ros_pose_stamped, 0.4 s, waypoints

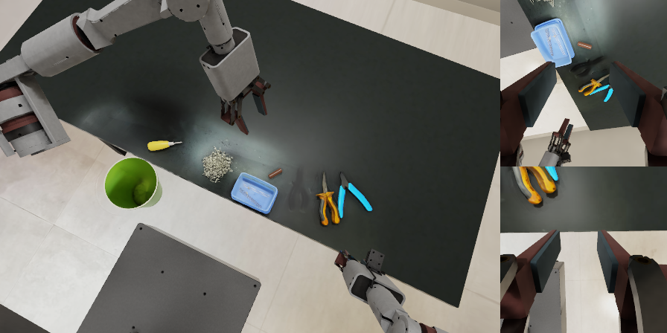R 396 -411 109, 30 -1 -95, -2 -100 1, 36. L 557 -81 248, -10 -31 -95, 96 -28 0, 50. Camera 310 -190 831, 25 12 -96, 42 -91 0
right_pose: {position: {x: 0.3961, y: -0.4113, z: 0.1089}, orientation: {x: 0.988, y: -0.011, z: 0.152, w: 0.005}}
right_gripper: {position: 0.0356}
left_pose: {position: {x: 0.5570, y: -0.0805, z: 0.2480}, orientation: {x: 0.790, y: 0.590, z: -0.134, w: 0.097}}
left_gripper: {position: 0.0501}

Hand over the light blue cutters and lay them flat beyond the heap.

right_pose: {position: {x: 0.3977, y: -0.4114, z: 0.1079}, orientation: {x: 0.988, y: -0.008, z: 0.151, w: 0.005}}
right_gripper: {position: 0.0358}
left_pose: {position: {x: 0.5660, y: -0.0752, z: 0.2579}, orientation: {x: 0.775, y: 0.607, z: -0.140, w: 0.106}}
left_gripper: {position: 0.0516}
